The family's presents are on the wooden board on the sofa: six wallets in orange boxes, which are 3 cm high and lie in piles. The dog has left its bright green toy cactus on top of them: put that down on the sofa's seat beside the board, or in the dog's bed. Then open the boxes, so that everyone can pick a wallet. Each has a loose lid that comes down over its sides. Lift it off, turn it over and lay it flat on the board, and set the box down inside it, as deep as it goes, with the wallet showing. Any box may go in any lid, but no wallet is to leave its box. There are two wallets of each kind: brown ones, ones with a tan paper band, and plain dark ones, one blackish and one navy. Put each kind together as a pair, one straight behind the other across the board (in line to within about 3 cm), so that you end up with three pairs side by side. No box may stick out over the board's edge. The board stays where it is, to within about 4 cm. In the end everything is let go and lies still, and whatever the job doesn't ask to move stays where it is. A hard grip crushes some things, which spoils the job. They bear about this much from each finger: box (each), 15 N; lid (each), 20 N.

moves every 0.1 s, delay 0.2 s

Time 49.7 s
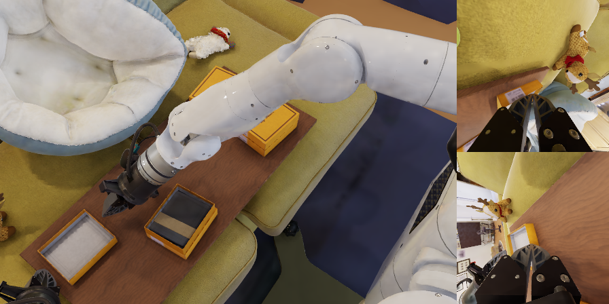C557 R432730357430566473559575531000e539623371 L408729328479555581424439522000e481639245

L498500498
hold
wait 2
R500497500 L500496500500497496500
R500494500500499500500 L501493500501495493500
R501489501 L501486501502492489500
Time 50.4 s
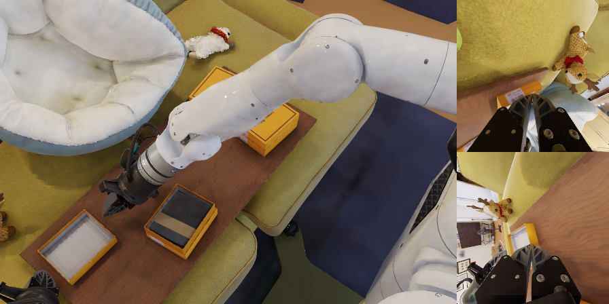C557 R432729357430566473559575531000e539621371 L408729327479557580421442520000e481638244

R502486501501499500500 L502485501502489486500
R504485501502499500500 L504482503503488486500
R506486502e505484510 L507483504503489485500
R508488502501498500500e506485513 L509484504503489485500
R509488502 L509485504503488486500
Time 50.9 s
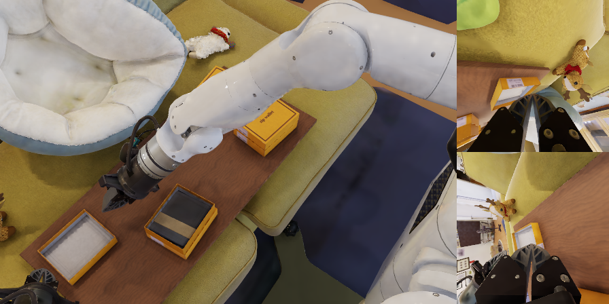C557 R434723357430567474558574534000e540615372 L410724327478560577407462503000e482633238

R510489502501499500500 L513487504503488485500
R512491503 L514488505503489485500
R513493503501498500500 L513490505502489485500
R513495505 L513492505502488485500
R514496505501499499500 L514492505503489485500
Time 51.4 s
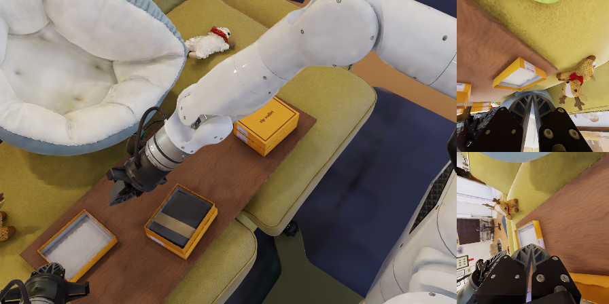C557 R439718358431567473557574536000e542607376 L416719328478563574402490480000e484629232

R514496505 L515494505503489485500
R514497505502499500500e506490508 L514495504502488486500
R515498505 L516496504502489485500
R515498503500499500500 L516497504502489485500
R514498503501498500500 L515498504502488485500
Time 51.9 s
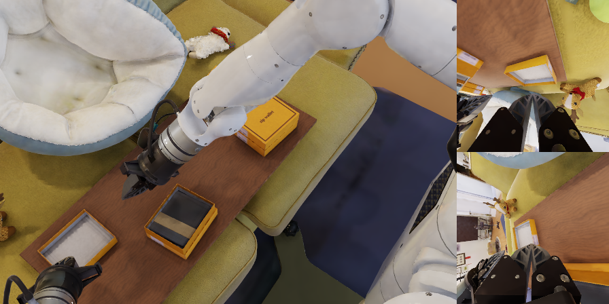C557 R447716361432568473557573538000e545602378 L423716330481566573410518460000e486628228

R514500506 L517499504502488485500
R515500505 L516499503502489485500
R515501505501499499500 L517499503502489485500
R515501505 L516499503502488485500
R515500505501499500500 L517500504502489484500
